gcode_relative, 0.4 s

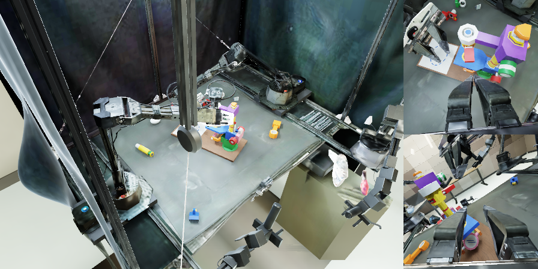R 59 30 152, -95 28 11, 20 87 -45, 27. L -49 41 209, 45 -56 -70, -76 -65 3, 0. Camera -682 661 1017, 54 -46 -71, -66 -75 0

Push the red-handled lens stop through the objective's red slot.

T1 G91 G1 X0.0 Y0.0 Z0.0 A0.0 B0.0 C0.0 S26.2
T2 G91 G1 X-0.1 Y-0.2 Z-0.5
